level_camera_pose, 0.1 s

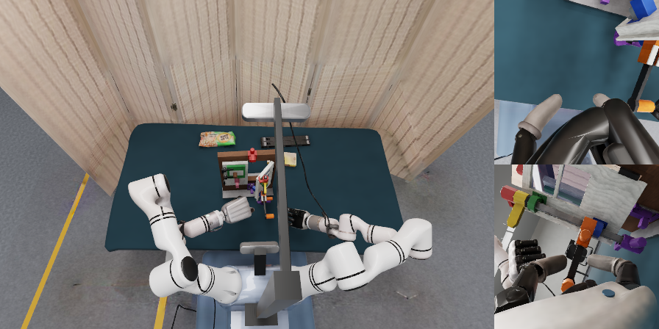R 141 1108 449, -92 -13 37, 2 92 38, 24, tips 14 95 118, 4 120 150, -8 78 94, -25 82 77, -43 76 77. L -18 1073 416, 18 98 12, 95 -20 24, 34, tips 20 94 119, 44 123 143, 34 75 79, 51 74 70, 61 80 51. Camera 1255, 0 86 51, 100 0 0
R535777362408487537502592538024t500500500i500500500m500500500r500500500l500500500 L495768354518598512595480524034t500500500i500500500m500500500r500500500l500500500

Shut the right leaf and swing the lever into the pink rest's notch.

R535777361405493530503594534031 L486769355520597511591478536040
